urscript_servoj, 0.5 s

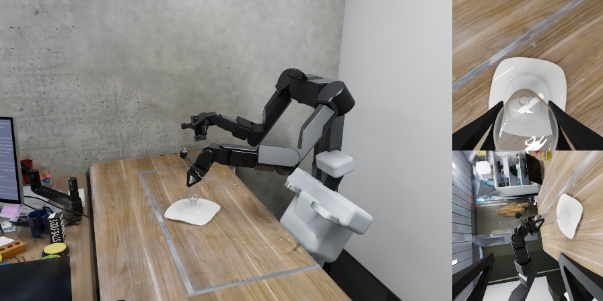R joints -26 21 -6 -88 -103 -33 68, 523 -222 255, 51 85 -11, -13 -5 -99, 84. L joints 52 -14 -37 56 38 -14 -66, 637 118 148, 43 -29 -86, -56 -83 0, 57. Camera 1015 1635 858, -31 -89 -34, -94 33 0
servoj([-0.4493, 0.3690, -0.1097, -1.5319, -1.8019, -0.5679, 1.1852]) # right
rq_move(41) # right
servoj([0.9094, -0.2384, -0.6423, 0.9798, 0.6657, -0.2444, -1.1493]) # left
rq_move(109) # left

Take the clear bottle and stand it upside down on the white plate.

rq_move(39) # right
servoj([0.8947, -0.2345, -0.6520, 0.9499, 0.6589, -0.2601, -1.1149]) # left
rq_move(122) # left
